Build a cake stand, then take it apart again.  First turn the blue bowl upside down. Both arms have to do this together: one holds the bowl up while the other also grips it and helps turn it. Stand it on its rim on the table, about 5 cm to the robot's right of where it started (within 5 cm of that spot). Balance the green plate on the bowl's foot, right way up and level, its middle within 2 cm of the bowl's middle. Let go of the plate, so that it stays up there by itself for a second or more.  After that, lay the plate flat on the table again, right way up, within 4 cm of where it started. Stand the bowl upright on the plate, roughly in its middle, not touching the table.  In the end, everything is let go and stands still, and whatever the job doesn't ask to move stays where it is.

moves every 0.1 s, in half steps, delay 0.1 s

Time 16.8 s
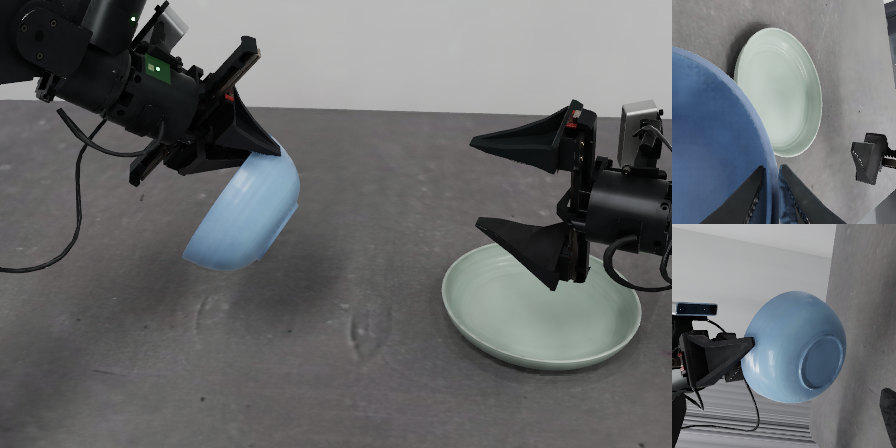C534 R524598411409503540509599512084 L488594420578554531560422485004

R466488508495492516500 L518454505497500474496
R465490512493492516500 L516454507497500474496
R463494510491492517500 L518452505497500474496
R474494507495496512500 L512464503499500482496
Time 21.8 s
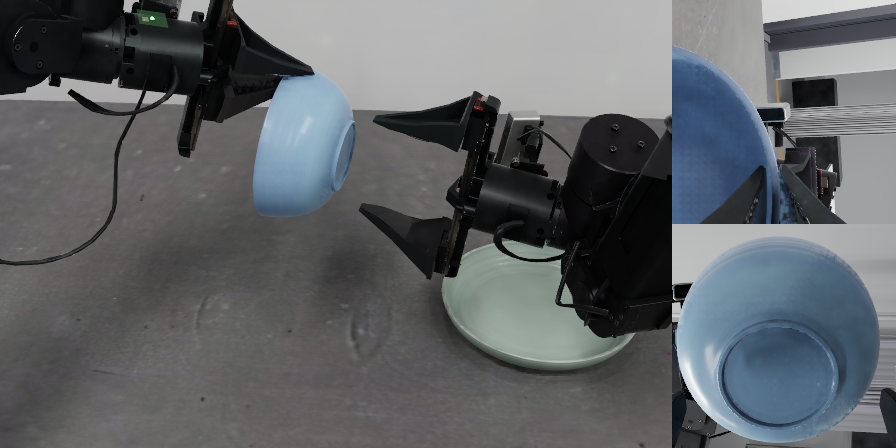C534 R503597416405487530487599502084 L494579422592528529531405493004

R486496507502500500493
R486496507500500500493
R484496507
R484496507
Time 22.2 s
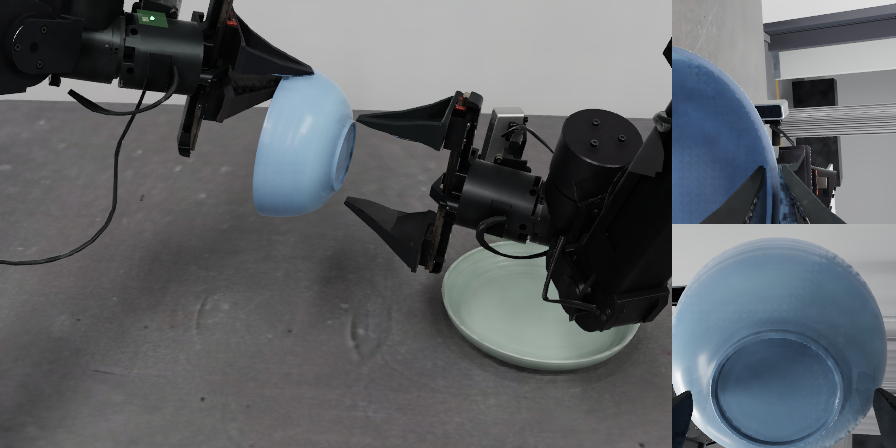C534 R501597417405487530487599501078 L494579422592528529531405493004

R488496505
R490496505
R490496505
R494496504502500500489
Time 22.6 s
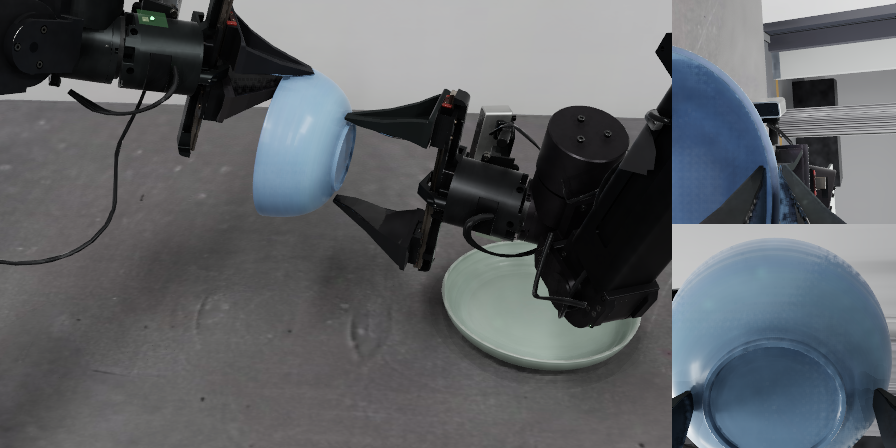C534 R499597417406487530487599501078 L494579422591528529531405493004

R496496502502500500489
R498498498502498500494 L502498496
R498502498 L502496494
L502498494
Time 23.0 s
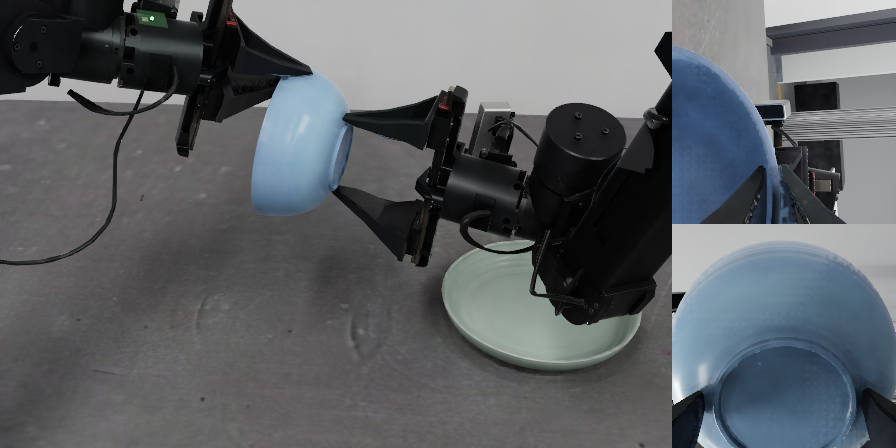C534 R499596418406486531486599502069 L494579423591529530532406493004

L504498496
R498500498500498500491 L504498496
R498500498500498500491 L502498496
R498500498500498500494 L504498494
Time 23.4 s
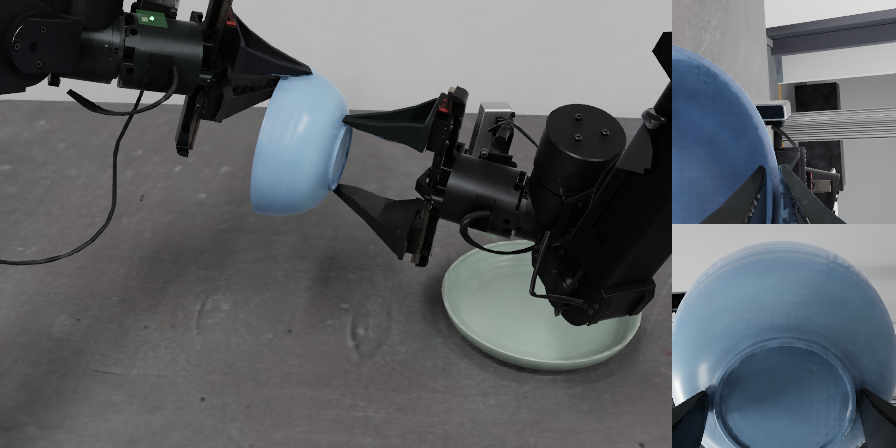C534 R499596418406486531486599503062 L493579423591529530532406493004

L504498494
L504498494
L504498494
R498500498500498500486 L504498494
R498500498500498500486 L504498494
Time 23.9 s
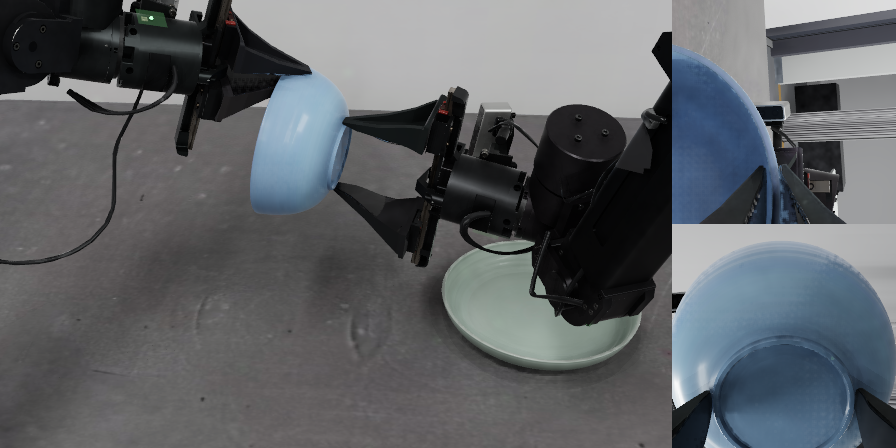C534 R499596418406486531486599503062 L493579423591529530532406493004

R498500498500498500486 L504498494
L504498494
L504498494
L504498494
L504498494
L504498494
L504498494
L504498494
L502498494
L502500496
L502500496
R500500498496500492490 L498500496496504492497
R502498496493500484490 L494500498493504484497
R502498498490500472490 L488500501492504472497
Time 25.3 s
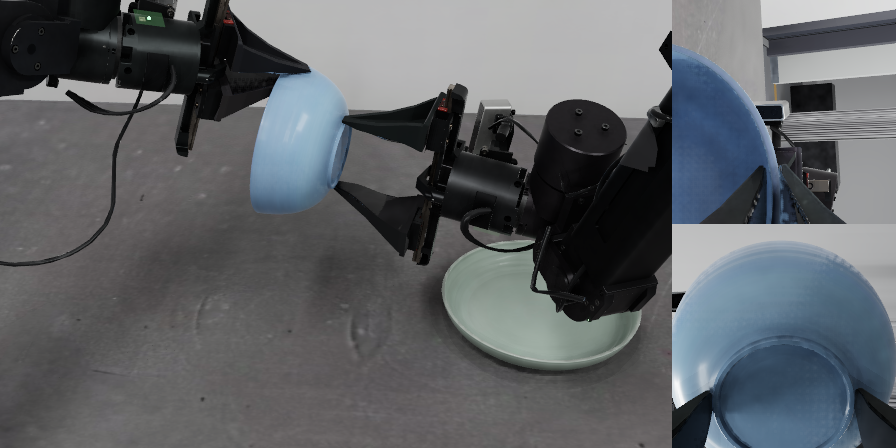C534 R499595418405491531490600501062 L493579423592525529528404495004

R500498500490498464490 L484502503490502466497
R500500500488498463490 L482502503490502463497
R500502498486500463490 L482504503488502463497
R498504498486500461490 L482504503488502463497
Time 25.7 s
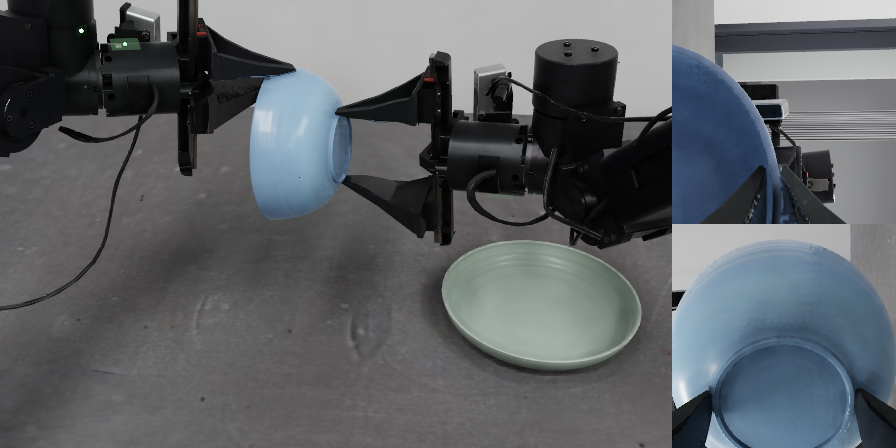C534 R499594418406514530513599494062 L489580424596505529505400502004

R498502500488502461490 L482502503490502463497
R500504498490502466490 L484502501492502468497
R500506498492500472490 L488500501495502474497
R500506498495500484490 L494496500497500486540
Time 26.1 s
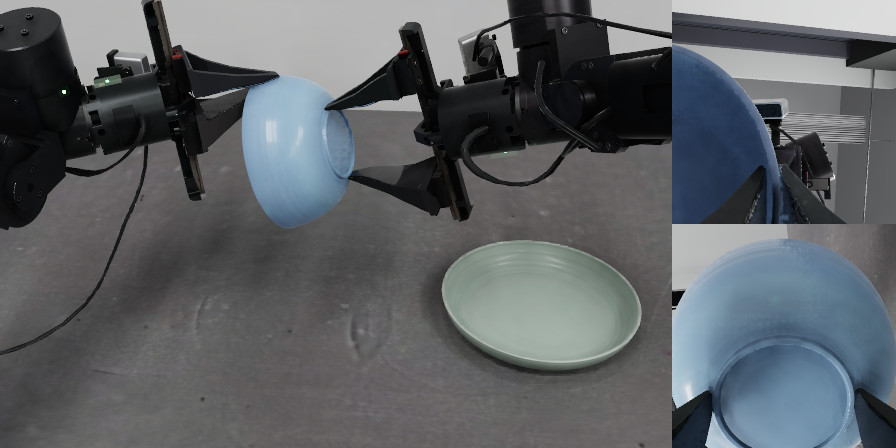C534 R499593418411535528533594487061 L486581425595488528485402508004

R500508498500500492490 L496496498500500494540
R504506504 L493500512498492498535
R507498512506506498490 L487506527496486498516
R507496512506504500490 L488510529494484498505
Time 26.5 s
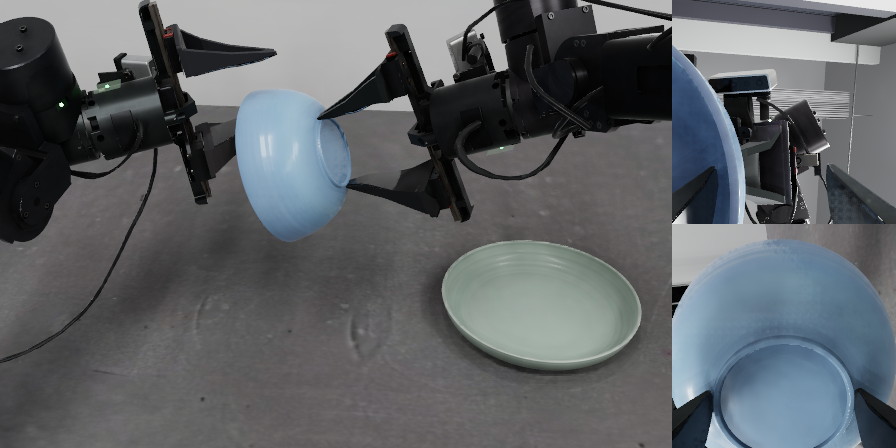C534 R498594417411539525536592484061 L488579421597484521483402507049

R507496510506504500490 L488510529494484500500
R507494510506504500490 L488510529494484500500
R507494510506504500490 L488512529494484500500
R505494510506504500490 L476516533494484500500
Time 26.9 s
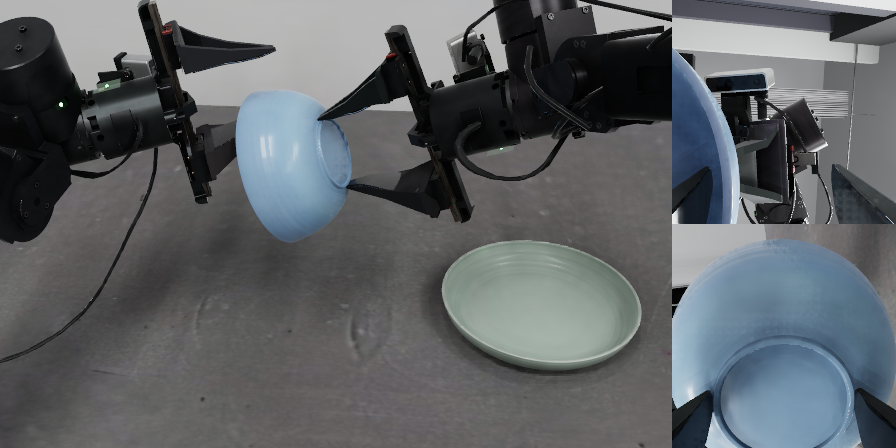C534 R498595417411539525536592484061 L488579421597484521482402507050

R507494510506504500490 L464522538494484500500
R507494510506504500490 L444534543492486502508
R507494510506504500490 L428540544492486504508
R507494510506504500490 L444530537494486504500
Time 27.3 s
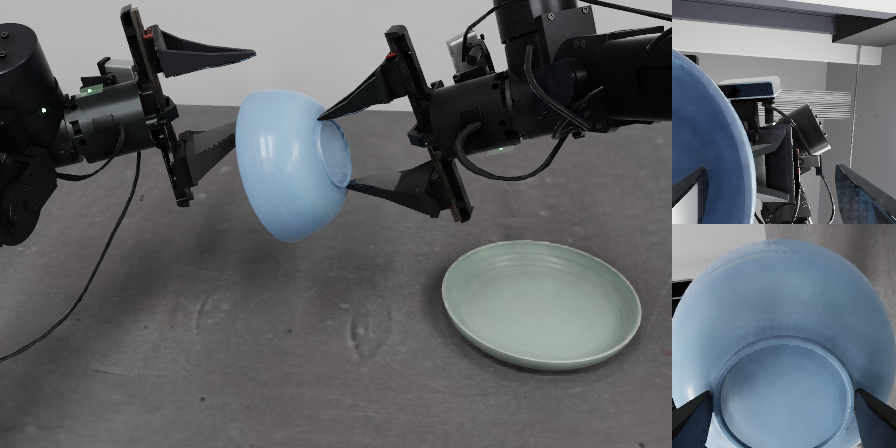C534 R498595417411539525536592484061 L480583424597486521484401507057

R503500510504504496490 L448524531493488514500
R496506506501504490490 L440524529489488527500
R486520501497502478490 L432524530488488537500
R480530497494500468490 L435528526486488543500
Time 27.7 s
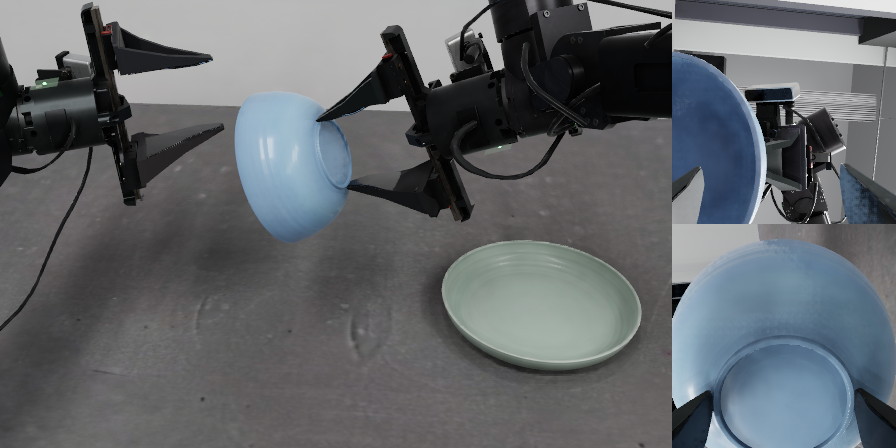C534 R496596417414544526541590483061 L471583425598499520498400508057

R478540495492500462490 L437536522484488545505
R478544493490502459490 L435542516485490549505
R478546493488502459490 L433546512485492551500
R480546493488502457490 L432548506487492553500
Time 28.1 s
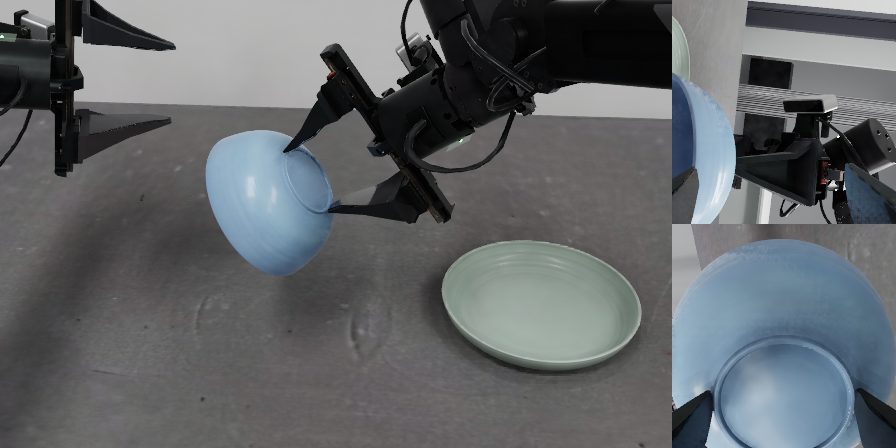C534 R491602416425563522559578479061 L463583427596521520519402512061

R482546493488502457490 L430550502487492557500
R482546493490502457490 L428546498487496557500
R484546493490502457490 L426546496487498557500
R484546493488504457490 L423546492485498559500
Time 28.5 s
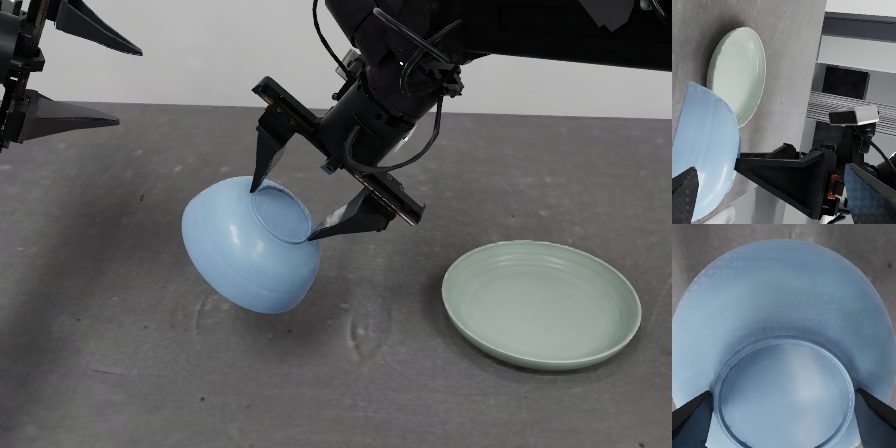C534 R485611414447583515579555474061 L452586428585549518547413516061

R483544491488504457490 L425540490485498557505
R485544491487504455490 L425538490485500555505
R487546489487504455490 L437536489486500545500
R489546489485504455490 L447534487488498537500
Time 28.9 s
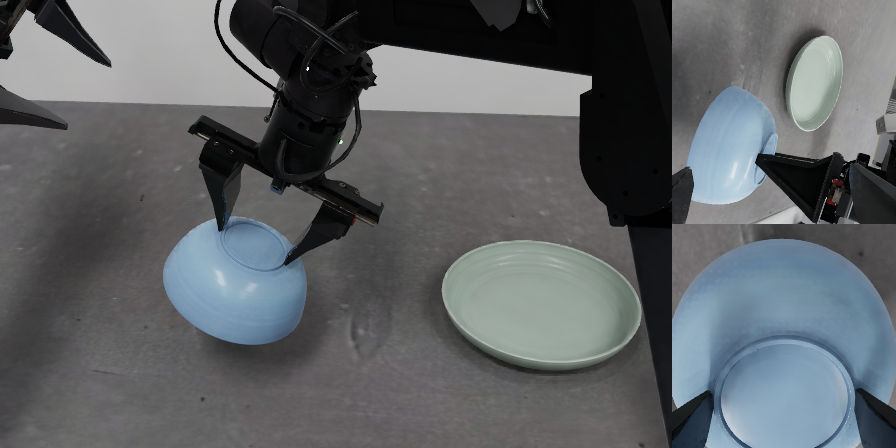C534 R479617413466594509590535472061 L444588429572568516566427517066

R491546488485504455490 L461528488489498525500
R491546488487504455490 L469524490491496519500
R494548494490504463490 L473524491491496515500
R498548498492504470490 L473522491491496515500
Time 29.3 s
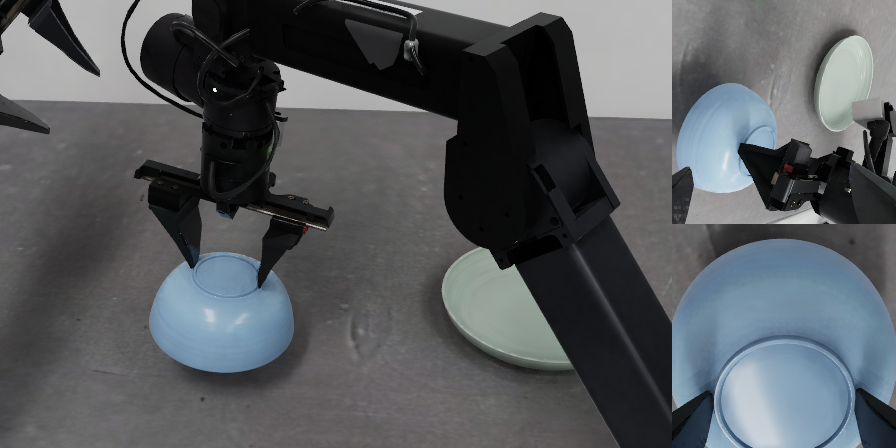C534 R473625412489599502595511471061 L442589428567573514571432518066

R508532502495504478490 L473522491491496513500
R510526505497504486490 L473522491491496513500
R508524506499502490490 L473522491493496512500
R504526508500502492490 L475522491493496512500
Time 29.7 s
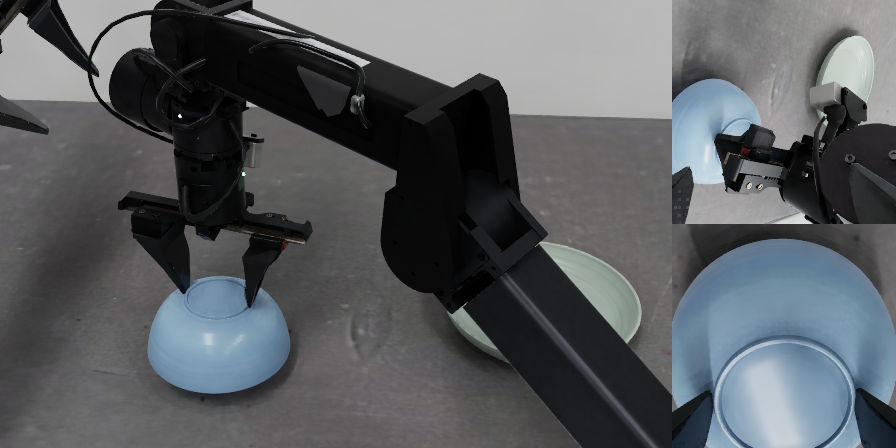C534 R471632412497600499595502470061 L441589428567573514571432518066

R504524508502502492490 L475522491493496512500
R508516504500502492490 L476520493493498512500
R510514503502502494490 L476520493493498512500
R512518501500502492490 L475520491493496512500
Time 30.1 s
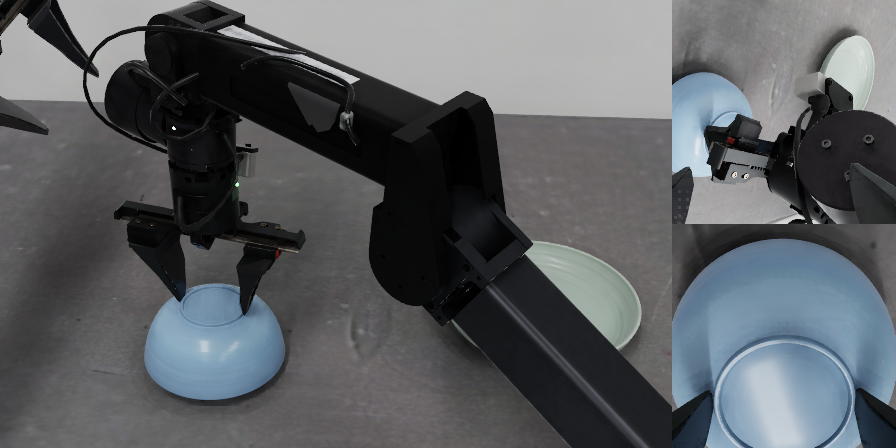C534 R470634413498600499595502470061 L441589428567573514571432518066

R508518506502502494490 L475522491493496512500
R508514504502502494490 L475522491493496512500
R512516501500502494490 L475520491493496512500
R512514503500502494490 L475520491493496512500
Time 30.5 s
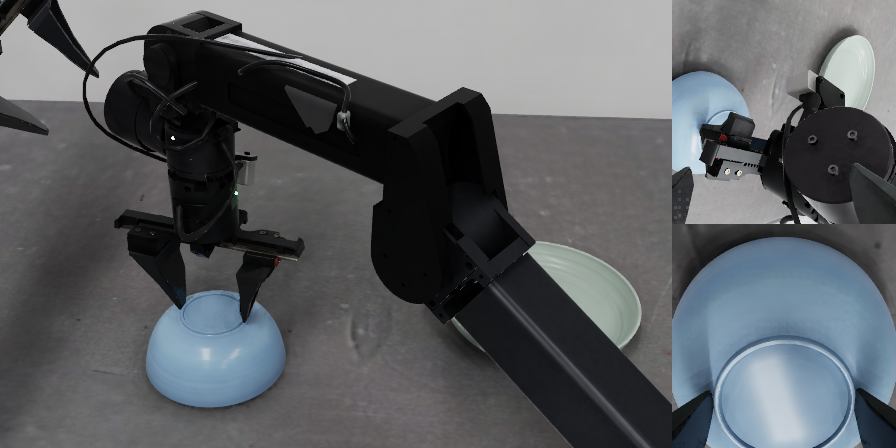C534 R469636413498600499595502470061 L441589428567573514571432518066

R510514503500502494490 L475520491493496512500
R512514503500504494490 L475520491493496512500
R512514503500504494490 L475520491493496512500
R512512503500502494490 L475522491491496513500
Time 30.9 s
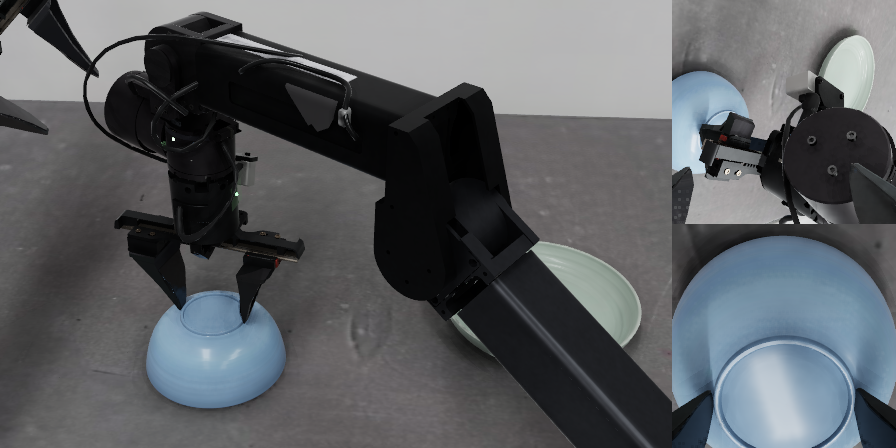C534 R469636413498600499595502470061 L441589428566574514571432518066

R512512503500502494490 L482518493493498510500
R512512503500502494490 L490512497496500506500
R512512503500502492490 L490508499496500506500
R514512501500502492490 L490508499496498506500
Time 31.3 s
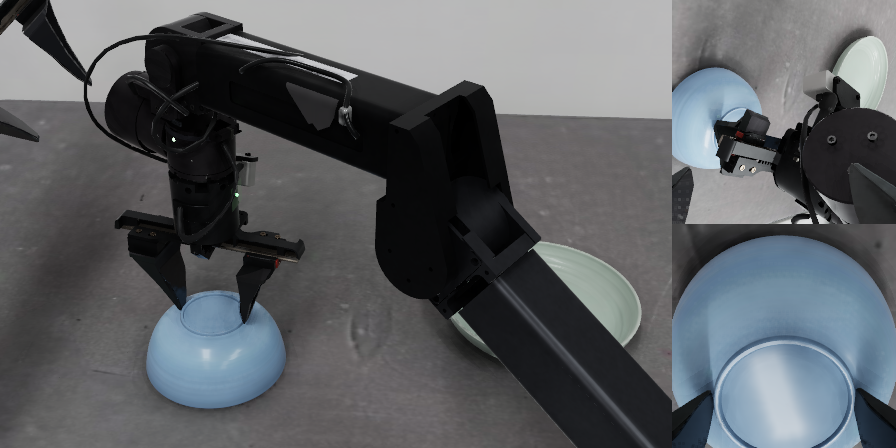C534 R469636413498600499595502470061 L440590427564576513573435520066

R512512503500502494490 L490508497498498506500
R512512503500502494490 L492508496
R512512503500502494490 L492508498
R512512503500502492490 L492508498
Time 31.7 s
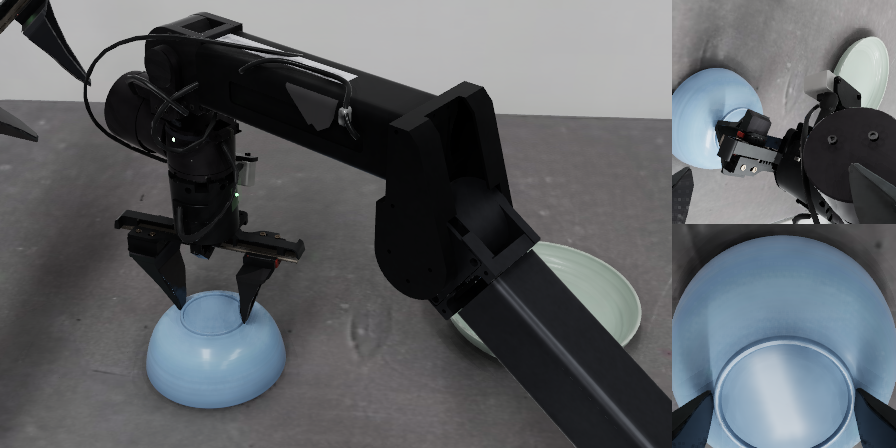C534 R469636413498600499595502470061 L439590427564576513573435520066

R512512503500502492490 L492508498496498504500
R512512503500502494490 L492510498496500504500
R512512503500502494490 L492508496496500504500
R512512503500502494490 L492508496
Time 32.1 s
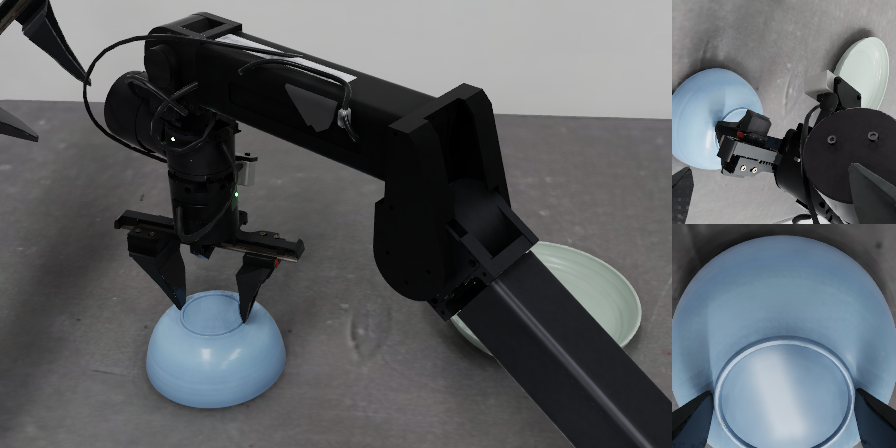C534 R469636413498600499595502470061 L439590427564576513573435520066

R512512503500502494490 L492506498
R512512503500502494490 L492506498
R514512501500502492490 L492506498
R514512501500502492490 L492508496
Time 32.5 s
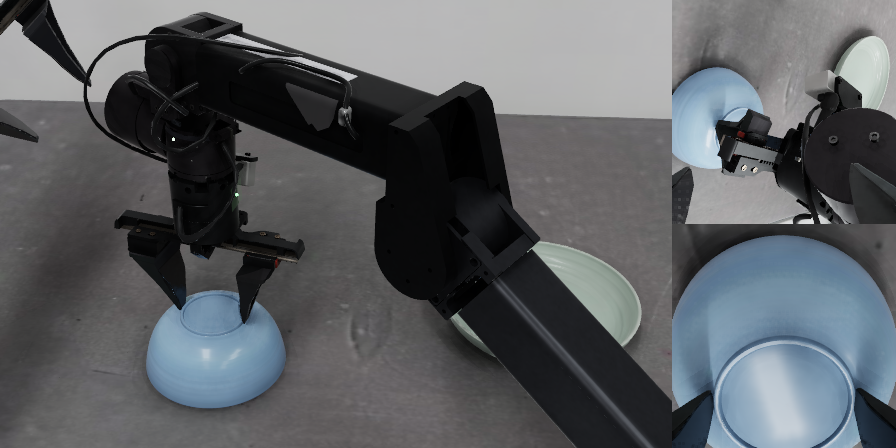C534 R469636413498600499595502470061 L439590427564576513573435520066

R512512503500502494490 L492508496
R512512503500502494490 L492508498
R512514503500502494490 L492506498
R512512503500504492490 L492506498
R512512503500502492490 L492508496
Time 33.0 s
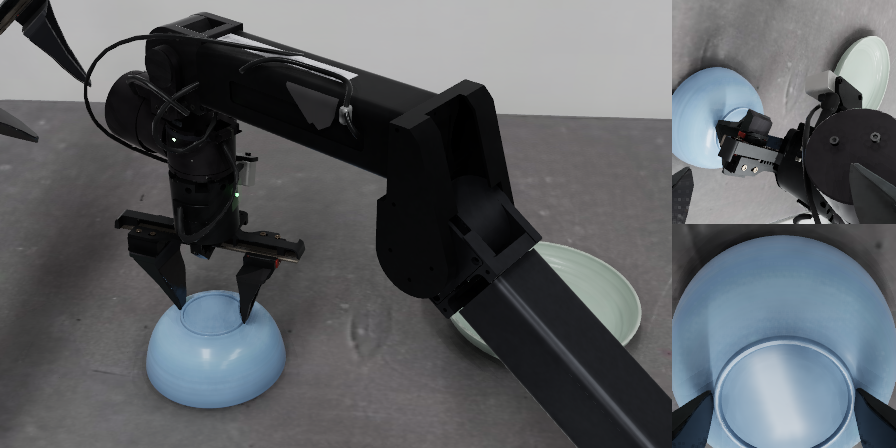C534 R469636413498600499595502470061 L439590427564576513573435520066

R512512503500502494490 L492508496
R512512503500502494490 L492508498
R512512501500502494490 L492506498
R512512501500502494490 L492506498
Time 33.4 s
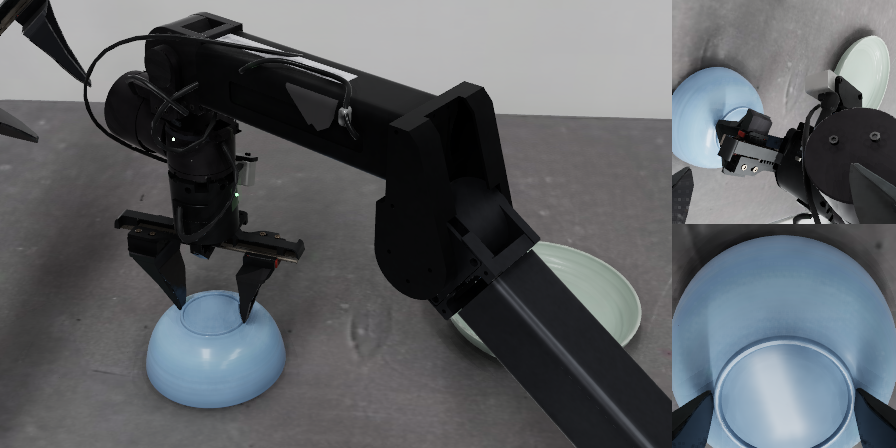C534 R469636413497600499595502470061 L439590427564576513573435520066

R512512503500502494490 L492506498
R512508503500502492515 L492508496
R512504503500502492515 L492508496
R516502499498502492511 L492506498
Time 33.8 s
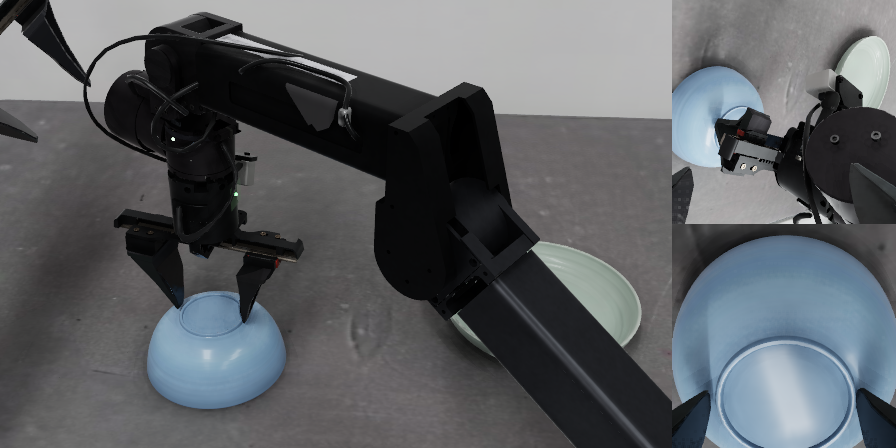C534 R469636414497600500595503470068 L439590427564576513573435520066

R518500497498502492500 L494506498
R524490495500502492500 L494506498
R530478490500502494500 L494506498
R547464489 L494506498
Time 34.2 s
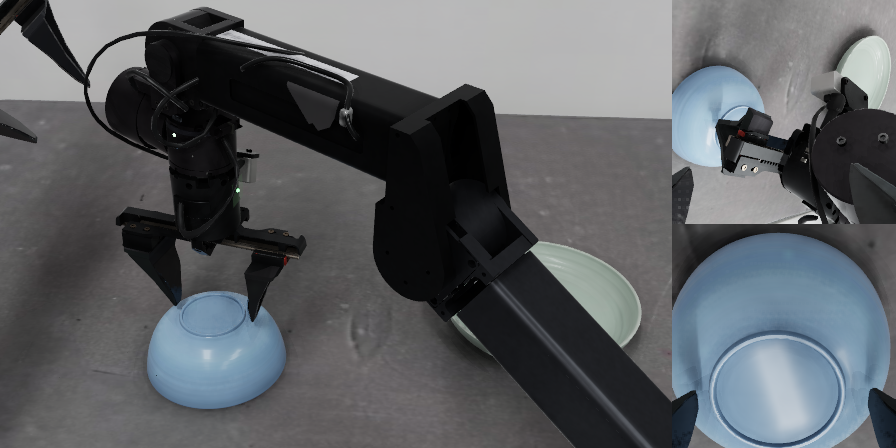C534 R470635413498600499595501470074 L439591427564576513573435520066

R562460493502502498500 L494506498
R576474500502502500496 L494506498
R580490506502502502500 L494506498
R571498508502500502500 L496504498
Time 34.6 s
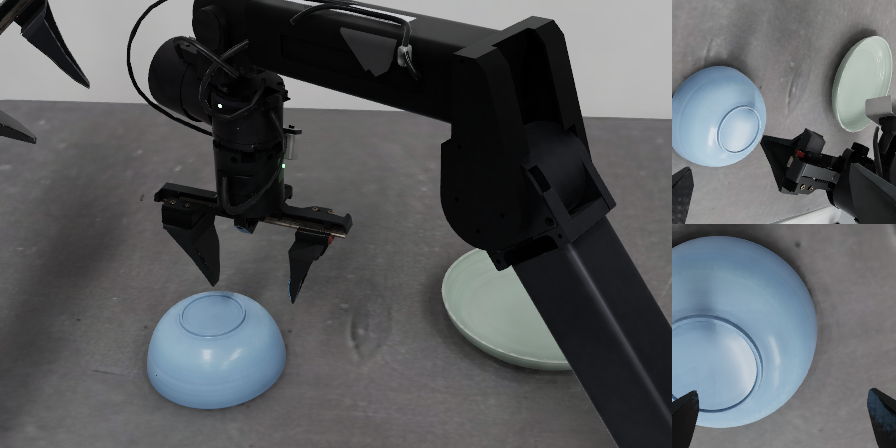C534 R484627411497600499595503468071 L439591427563577512574436521066

R569502508504498504495 L496504498
R573506508502498504495 L498502500
R579506512502500504500
R553506509
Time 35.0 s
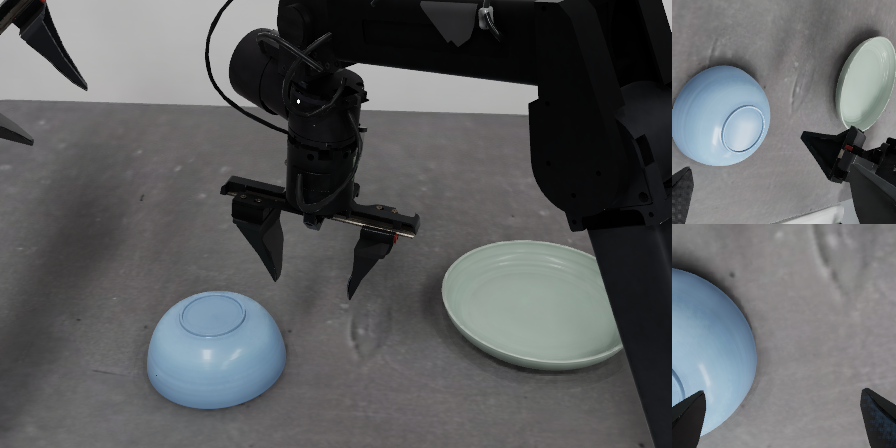C534 R497627412492600501594508468067 L438591427563577512574436521066

R552506507502498502495
R564508504502498504495
R585506507502500504500
R554504507
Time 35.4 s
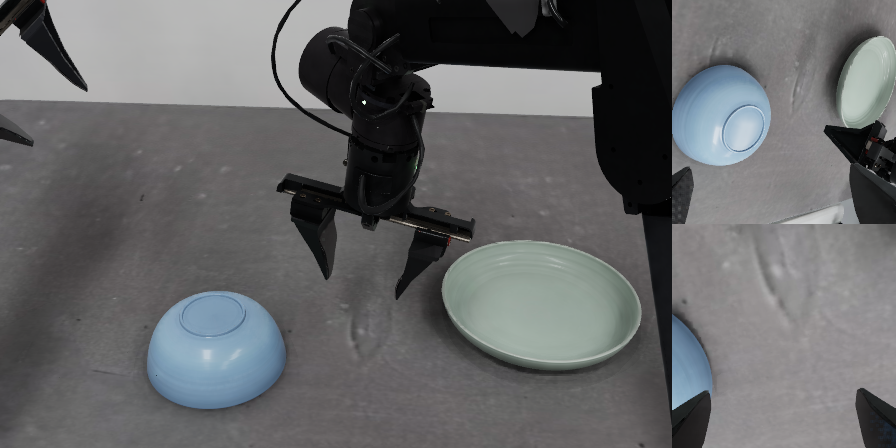C534 R509628414488599503594512467063 L438591427562577512574437521066

R550506503502498502495
R564508502500498504495
R585506507500500504500
R554506505
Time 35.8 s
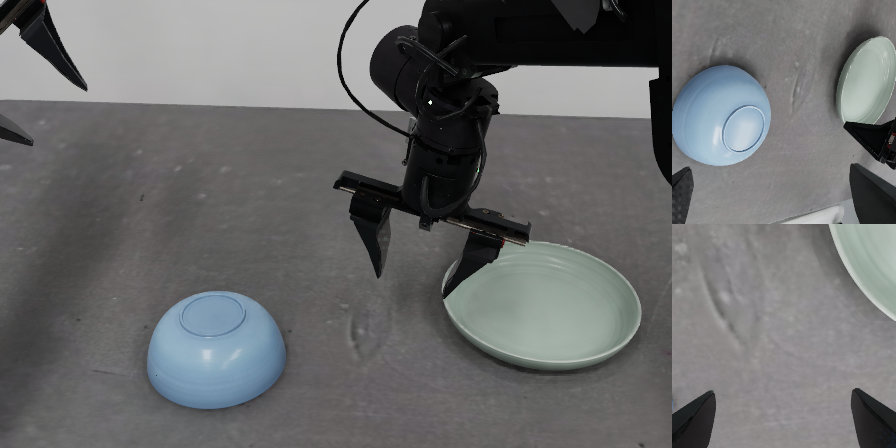C534 R520629415484599504593516467059 L438591427562577512574437521066

R550506503502498502495
R564508502502498504495
R582506505500500502500
R554506501
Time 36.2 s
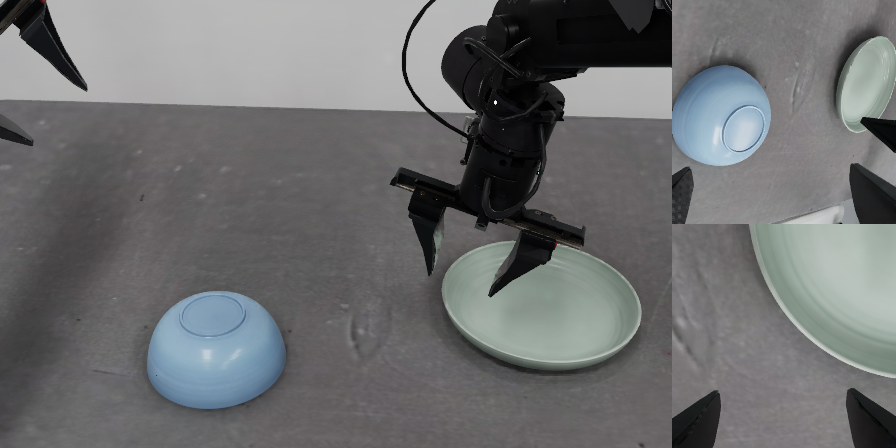C534 R531629416481598506592520467055 L438591427562577512574437521066

R550506499500496502495
R562506501500496506495
R580506506502500506500
R552506501
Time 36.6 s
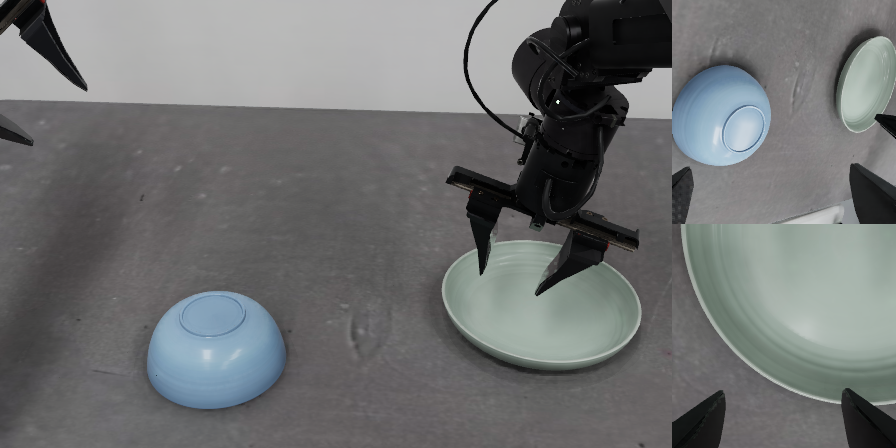C534 R543630418477597507592524468050 L438591427562577512574437521066

R548506499500496502495
R560506501498496504495
R580508502498498506500
R550506497
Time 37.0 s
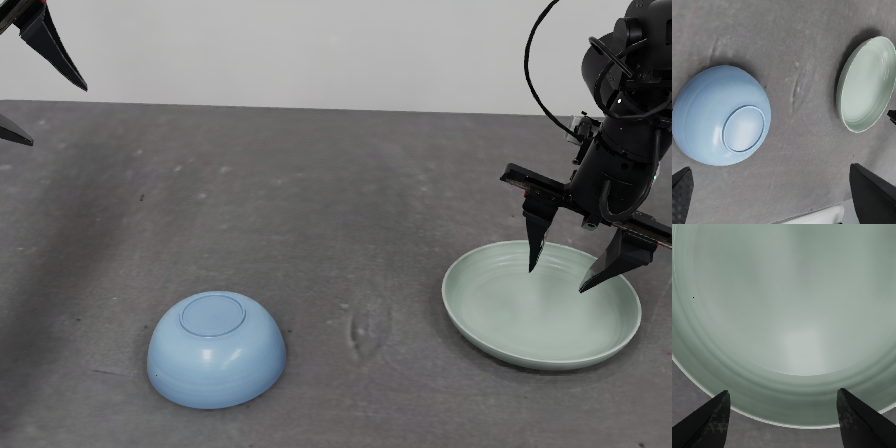C534 R554631419474596508591528468046 L438591427562577512574437521066

R546504497500496504495
R558504501500498506495
R574506502500500506500
R548504497
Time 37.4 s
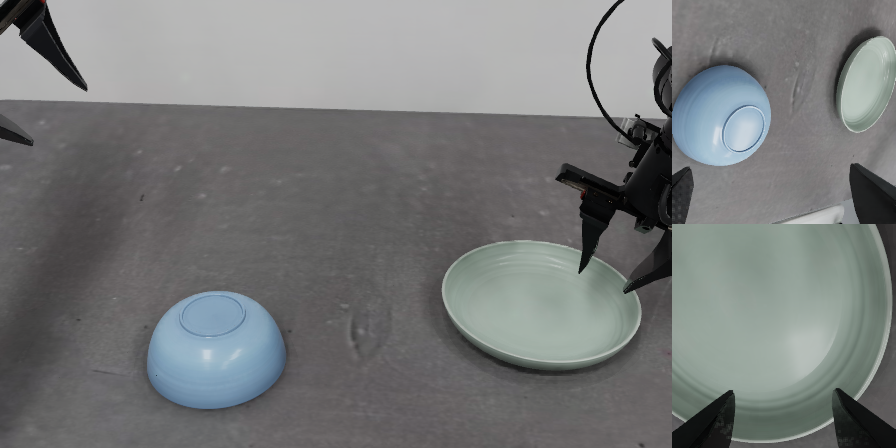C534 R565632420470595510590531468042 L438591427562577512574437521066

R536502496
R534502498498498504500
R536504498
R528504496496498504500
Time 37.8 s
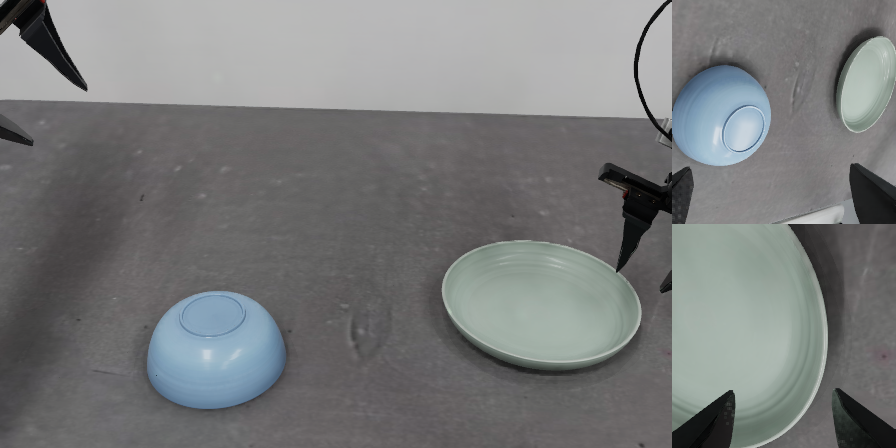C534 R572632421469594511589533469042 L438591427562577512574437521066

R522502495
R518502493
R510502493
R508502496498500502495
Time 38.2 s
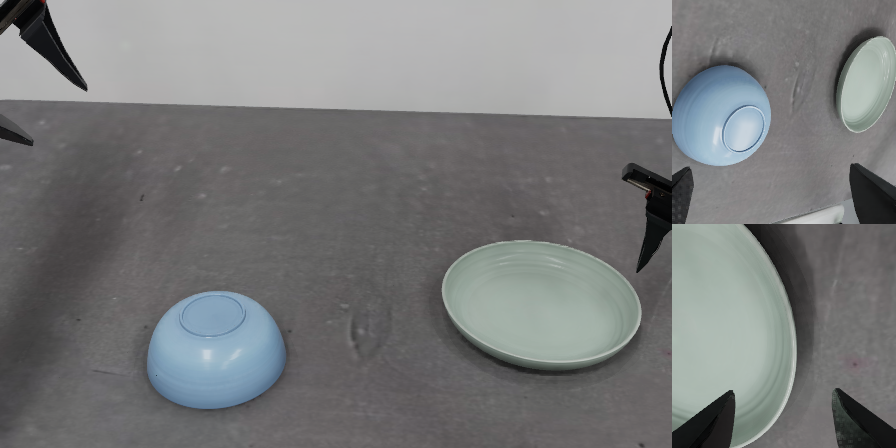C534 R576632421468594510589534470042 L438591427562577512574437521066

R510502495498500504495
R514502495
R516502495
R510502493
